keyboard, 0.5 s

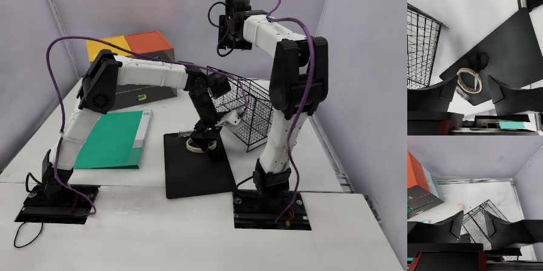R 105 335 874, 7 42 91, 100 0 -7, 56. L 25 574 642, 38 91 -16, -48 5 -87, 77. Camera 637, 0 65 76, 100 0 0

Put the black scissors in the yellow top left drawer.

R> x1 L> d10 f3 s9 i1 e3 j4 z3
